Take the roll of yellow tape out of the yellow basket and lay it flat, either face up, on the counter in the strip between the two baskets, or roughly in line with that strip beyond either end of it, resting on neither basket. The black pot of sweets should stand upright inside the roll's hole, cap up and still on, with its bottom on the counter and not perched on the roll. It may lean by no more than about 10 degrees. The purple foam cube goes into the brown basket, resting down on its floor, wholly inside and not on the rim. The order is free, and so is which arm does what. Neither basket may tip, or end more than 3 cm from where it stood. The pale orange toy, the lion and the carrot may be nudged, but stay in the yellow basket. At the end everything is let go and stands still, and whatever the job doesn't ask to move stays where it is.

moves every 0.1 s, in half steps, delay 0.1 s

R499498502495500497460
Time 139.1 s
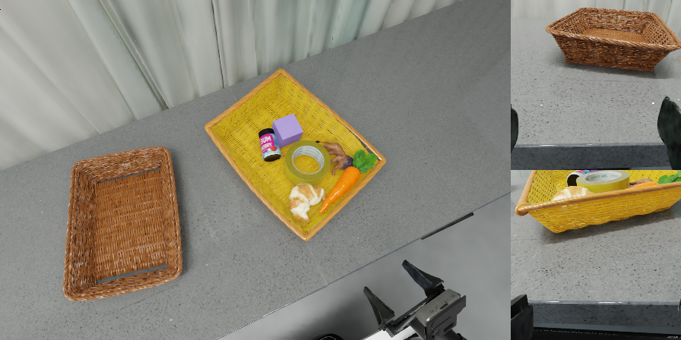C565 R569680271453532582587507548098 L444674214465513593593499536099

R498498504489500495460
R494492508479500488462
R491478515474498485481
R478440534473498483492
R466410553475496484500
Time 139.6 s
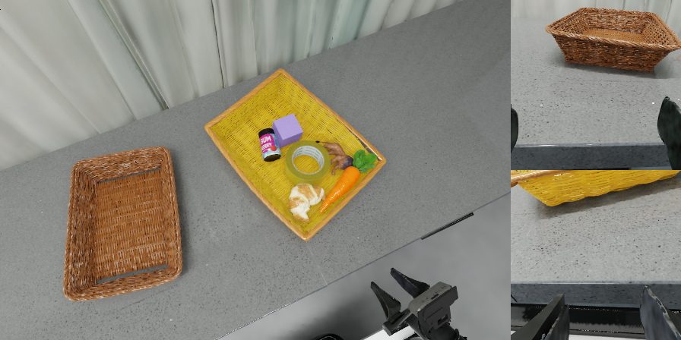C565 R569684271455549575588508547047 L444674214465513593593499536099

R452394573475494482500
R443390584475492482500
R435400595477492483500
R431412600476492484500
R425430606477494483500
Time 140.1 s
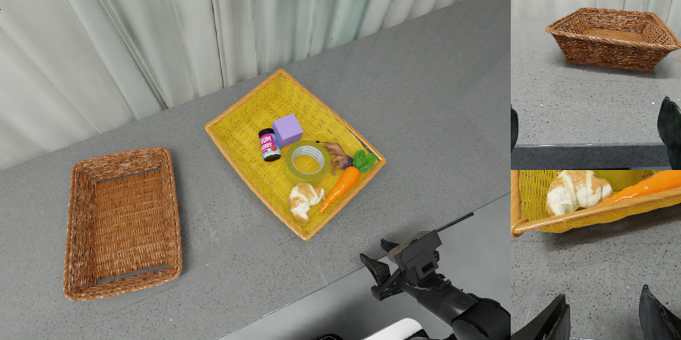C565 R559668284461571559587506550046 L444674214465513593593499536099

R425442608477494483500
R423458612481494484500
R424468610481494484500
R425476608485494484500
R425480606487496485500
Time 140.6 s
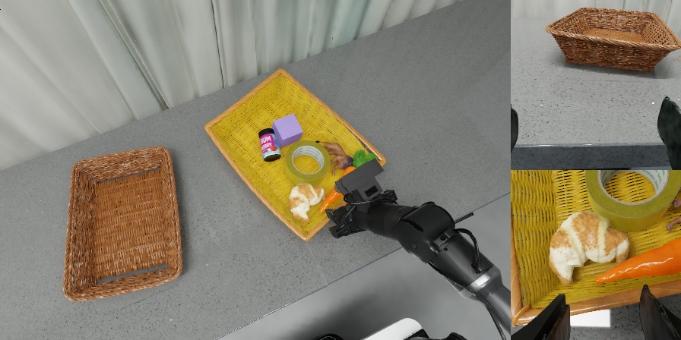C565 R543665307470587540585505552046 L444674214465513593593499536099

R434484597493496488500
R441482587494498490500
R452478573497498492500
R460474561500500496500
R472466546504500497500
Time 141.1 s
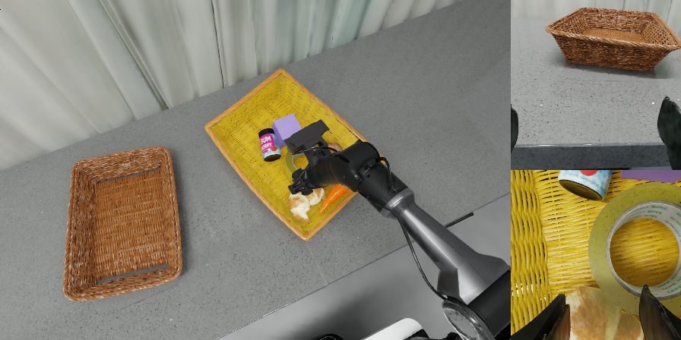C565 R528675327480594527584502554046 L444674214465513593593499536099

R478458538507500499500
R485448526508500502500
R491442518510500502500
R499434506509500504500
R504428502511500505500
